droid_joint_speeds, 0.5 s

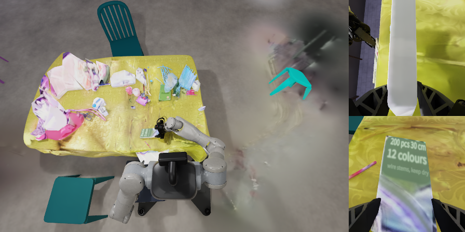R joints -56 -72 32 -95 -1 45 51, 335 135 40, -1 64 -77, 100 1 0, 64. L joints -46 67 99 -61 85 -8 78, 127 253 -65, 94 -34 0, 0 -1 -100, 26. Camera -19 -15 1275, 37 0 -93, -5 -100 -2

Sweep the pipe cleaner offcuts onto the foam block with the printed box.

[-0.05, -0.02, 0.04, 0.02, -0.07, -0.03, 0.03, 0.71, -0.01, -0.02, -0.01, 0.02, -0.01, -0.02, 0.01, 1.00]
